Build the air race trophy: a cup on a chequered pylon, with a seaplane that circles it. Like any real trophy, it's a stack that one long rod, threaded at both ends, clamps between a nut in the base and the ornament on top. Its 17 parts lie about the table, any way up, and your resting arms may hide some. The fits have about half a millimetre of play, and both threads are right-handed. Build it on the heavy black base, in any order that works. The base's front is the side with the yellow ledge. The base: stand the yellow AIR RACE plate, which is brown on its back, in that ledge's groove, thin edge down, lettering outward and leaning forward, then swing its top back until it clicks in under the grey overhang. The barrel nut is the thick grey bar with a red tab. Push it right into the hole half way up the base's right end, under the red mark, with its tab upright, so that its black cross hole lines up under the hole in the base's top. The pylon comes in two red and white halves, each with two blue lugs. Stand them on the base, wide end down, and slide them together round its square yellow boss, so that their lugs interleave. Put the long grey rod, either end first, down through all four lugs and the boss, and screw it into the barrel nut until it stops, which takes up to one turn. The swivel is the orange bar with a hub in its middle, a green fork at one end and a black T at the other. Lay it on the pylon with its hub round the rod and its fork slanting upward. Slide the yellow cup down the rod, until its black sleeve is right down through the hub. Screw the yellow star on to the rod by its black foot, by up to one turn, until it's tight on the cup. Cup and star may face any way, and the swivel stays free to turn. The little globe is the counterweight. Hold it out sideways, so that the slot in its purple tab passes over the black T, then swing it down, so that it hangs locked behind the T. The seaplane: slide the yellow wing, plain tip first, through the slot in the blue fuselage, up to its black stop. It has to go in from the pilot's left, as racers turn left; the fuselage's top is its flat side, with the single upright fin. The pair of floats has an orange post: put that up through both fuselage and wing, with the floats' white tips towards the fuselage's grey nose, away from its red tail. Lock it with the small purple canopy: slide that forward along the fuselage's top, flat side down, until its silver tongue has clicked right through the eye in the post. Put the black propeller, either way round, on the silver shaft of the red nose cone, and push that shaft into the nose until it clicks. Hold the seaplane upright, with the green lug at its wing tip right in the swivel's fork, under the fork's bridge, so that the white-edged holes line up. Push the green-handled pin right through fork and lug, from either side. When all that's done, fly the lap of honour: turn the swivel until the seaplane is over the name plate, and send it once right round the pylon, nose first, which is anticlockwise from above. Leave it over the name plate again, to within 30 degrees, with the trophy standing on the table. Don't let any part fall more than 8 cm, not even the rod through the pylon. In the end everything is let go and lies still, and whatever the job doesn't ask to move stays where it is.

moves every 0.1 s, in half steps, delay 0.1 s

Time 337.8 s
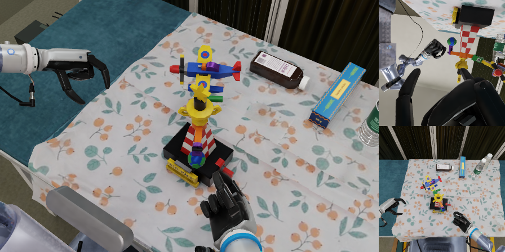C555 R511661338492455589524586546000e525630217 L448667392569527434567507573062e350601351

R460522544481534551500 L446490541555522504500
R458520545483534550500 L446492541555522504500
R457522543482536548500e454550579 L446492541555520504500
R454522543482536548500e526526586 L446492541557518505500
R449518546482530541500 L470494520533510502500
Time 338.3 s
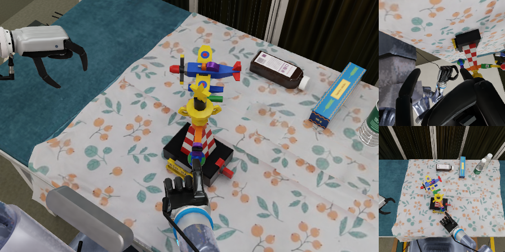C555 R503667349542478588491596528000e510646234 L433665404554564446581477554062e348603347

R448518549481530539500 L492496503508502497500
R476510554487518523500e561488616 L502500496e502484511
R501502559494504506500e541484583 Le504476517
R518502534
R502500511
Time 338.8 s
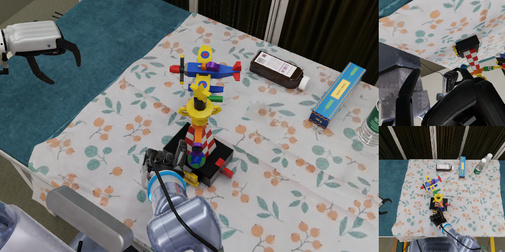C555 R499669361558497581476595521000e522646255 L432665404555565448581474553062e348602347

R497502499
R500502500
hold
hold
hold
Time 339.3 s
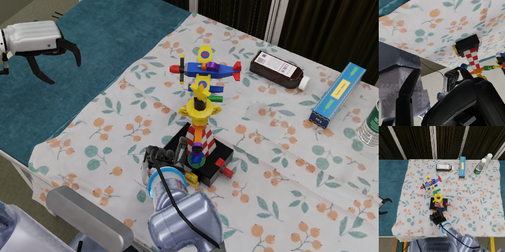C555 R499669361558497581476595521000e522646256 L432665404555565448581474553062e348602347

hold
hold
R508504497
R514506496
R516504494e538480496
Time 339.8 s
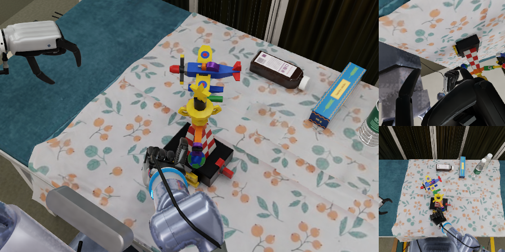C555 R500670360558497581476595520000e524645256 L432665404555565448581474553062e348602347

R513500494e546474501
R508498494499496496500
R508498494498496497500
R508498494496494493500e544466516
R512498497494492492500e554456527
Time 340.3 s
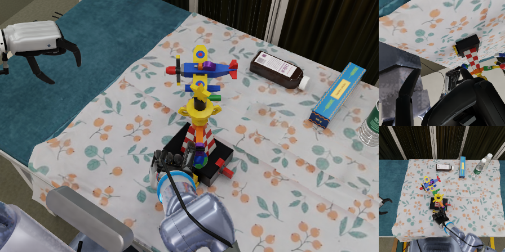C555 R504670359558499582477596518000e532640257 L432665404555565448581474553062e348602347

R511498498492488488500
R511498498491490489500
R516498499489486483500
R519498499486482476500
R524498503485476467500
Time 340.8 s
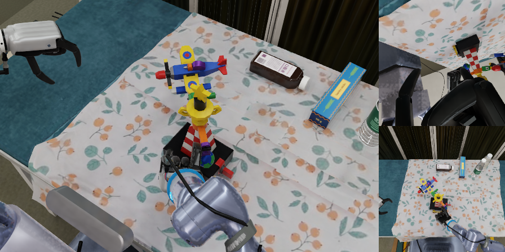C555 R507670358547499588489599507000e542630264 L432665404555565448581474553062e348602347

R524498503486472461500
R525498505487472458500
R524500508488470457500
R521502510493470457500
R524500511497470456500
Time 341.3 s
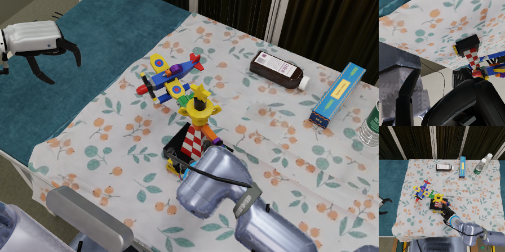C555 R512670360521496598524597498000e547618274 L432665404555565448581474553062e348602347

R522500514503468457500
R523500516508468458500
R518500517514468459500
R514502514514468459500
R512504511514470459500
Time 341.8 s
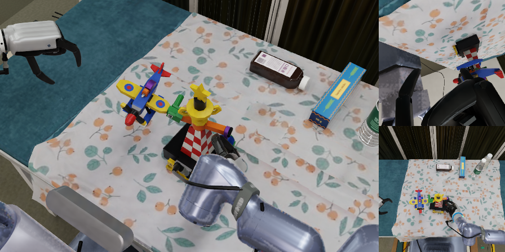C555 R516669364489487599556581517000e549613275 L432665404555565448581474553062e348602347

R511502512517470460500
R508502512518470459500
R507502510517472457500
R502504511517474457500
R499504510517474457500
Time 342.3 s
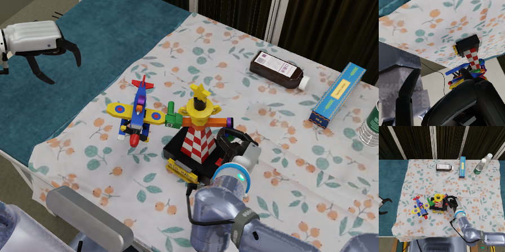C555 R519669367460482590574552543000e549615272 L432665404555565448581474553062e348602347

R499504510519474456500
R499502513522476457500
R498500516523478456500
R497498517523478456500
R494496521528476459500
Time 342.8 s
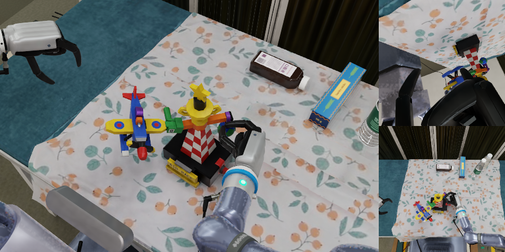C555 R520671370437488577576513564000e547620271 L432665404555565448581474553062e348602347

R491494523532476462500e478534496
R486502522527472468500e479530504
R481508522522468476500
R480508523515470483500
R471508524509470489500
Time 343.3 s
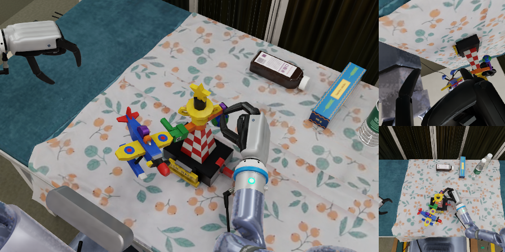C555 R518669377419487557559480578000e542625274 L432665404555565448581474553062e348602347

R467508522503480493500
R465508519500492493500
R475504509
R491502504
hold
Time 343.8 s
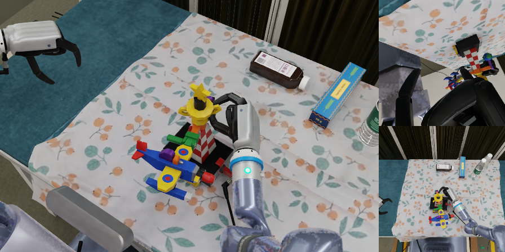C555 R513670381414489550551477583000e539626279 L432665404555565448581474553062e348602347

hold
hold
hold
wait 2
R516494499
R534488497
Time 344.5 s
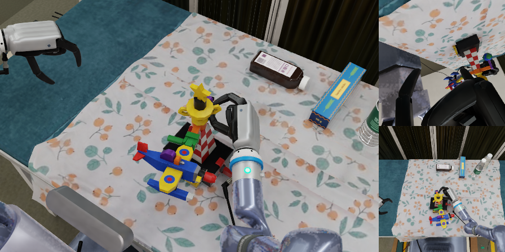C555 R513670381414488550551477583000e540625279 L432665404555565448581474553062e348601347

R553476503
R560470508 Le504478514
R541478507 Le505474518
R529494476497498488500
R528504448491496479500
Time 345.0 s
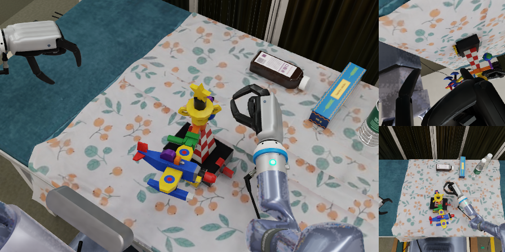C555 R524664381413491549550476583000e546618277 L432665404555565448581474553062e348599349

R546502436491500475500
R546498436493500476500
R542500433493498476500
R543502435492498474500 Le505484511
R543500435491498475540 Le505486511
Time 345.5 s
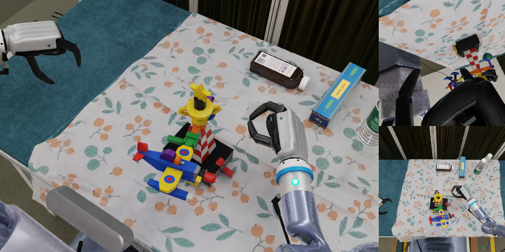C555 R534665365414515548543471586000e554608267 L432665404555566448581474552062e348598349

R542500433491496475540
R542500433492496474540
R543502435492496474536
R542500433491496475526
R542500433491496475512
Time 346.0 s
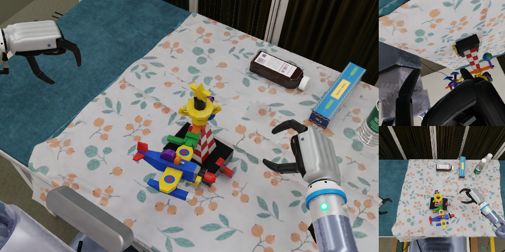C555 R545664350418537543533469589061e558597259 L432665404555565448581474553062e349597350

R540500435492496474505
R540502435492496474500
R540502435492494477500
R542502433491494475500
R542500433492494474500
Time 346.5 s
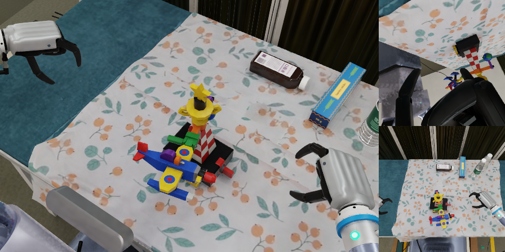C555 R555664334427558536521469593062e559588252 L432665404555565448581474553062e349597351

R538500438494496477500
R524502457494496484500
R520502465495496489500
R519500468497496488500
R521500467497498488500
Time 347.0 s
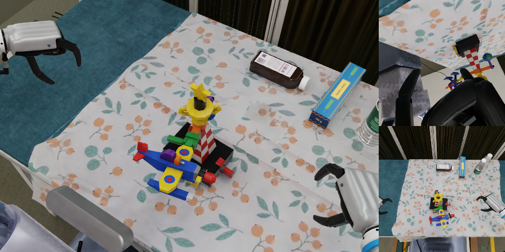C555 R562664324435569531513470595062e558583248 L432665404555565448581474553062e349597351

R514502471496498491500
R512502475497498492500
R510502479497498495500
R509500482497498495500
R509500484498500494500
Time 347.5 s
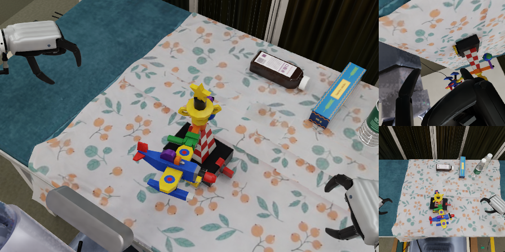C555 R564664319439574528509472595062e558581246 L432665404555565448581474553062e349597351

R509502484498500494500
R506502484498500497500
R504500488
R502502492
R501502494
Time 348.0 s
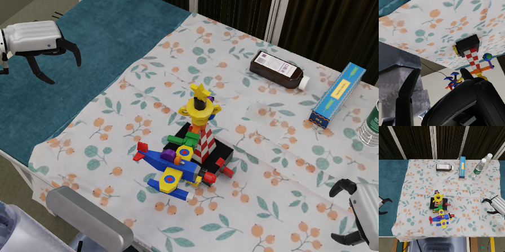C555 R566664317441576528508472596062e558580245 L432665404555565448581474553062e349597351

R501502494
R499502496
R499502496
hold
hold
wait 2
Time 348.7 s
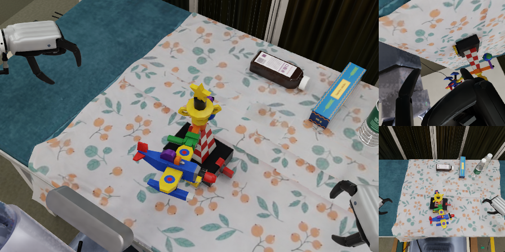C555 R566664317441576527508472596062e558580245 L432665404555565448581474553062e349597351

hold
hold
hold
hold
hold
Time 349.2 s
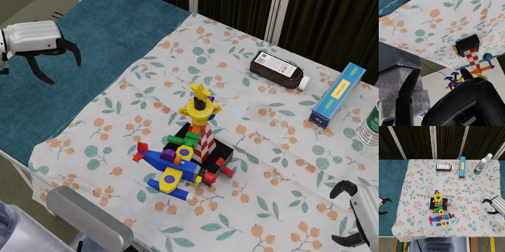C555 R566664317441576527508472596062e558580245 L432665404555565448581474553062e349597351

hold
hold
hold
hold
hold
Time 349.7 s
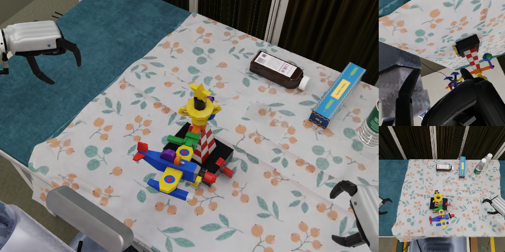C555 R566664317441576527508472596062e558580245 L432665404555565448581474553062e349597351

done
